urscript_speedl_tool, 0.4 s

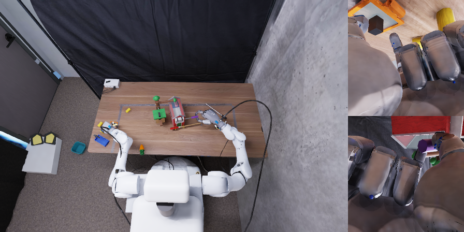R 148 1248 630, -77 59 22, 12 49 -87, 12, tips -52 -152 231, -51 -172 231, -28 -145 135, -6 -146 132, 13 -153 122. L -552 1417 641, 1 96 29, -100 -1 9, 36, tips -72 145 218, -72 191 219, -37 152 123, -16 154 122, 3 162 113. Camera 1455, -2 89 46, 100 2 0

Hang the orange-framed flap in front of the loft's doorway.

speedl(in_tool([0.000, 0.000, 0.000, 0.00, 0.00, 0.00]), a=5) # right
rq_move(255) # right
set_thumb([0.000, 0.000, 0.000]) # right
set_index([0.000, 0.000, 0.000]) # right
set_middle([0.000, 0.000, 0.000]) # right
set_ring([0.000, 0.000, 0.000]) # right
set_little([0.000, 0.000, 0.000]) # right
speedl(in_tool([-0.023, 0.011, 0.032, 0.00, 0.00, 0.02]), a=5) # left
rq_move(180) # left
set_thumb([0.004, 0.009, -0.002]) # left
set_index([0.005, -0.011, -0.002]) # left
set_middle([0.000, 0.000, 0.000]) # left
set_ring([0.000, 0.000, 0.000]) # left
set_little([0.000, 0.000, 0.000]) # left
